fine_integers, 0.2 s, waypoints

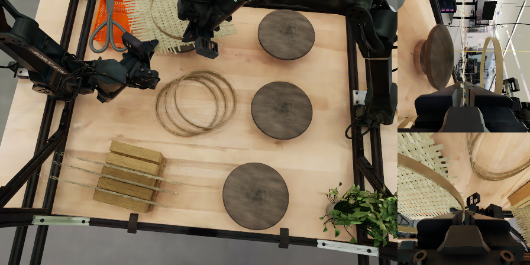R 107 83 184, -13 59 -79, -99 -16 4, 3. L 116 175 129, 83 -54 -13, 12 -6 99, 1. Camera -305 20 829, 25 2 -97, 9 -100 1
10697,8312,18435,-20153,17362,7235,272,11635,17504,12898,15379,8531,7299,113

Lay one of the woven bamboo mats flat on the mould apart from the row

11631,9046,16661,-20205,17283,7268,0,11500,17668,11131,15344,8562,7332,0
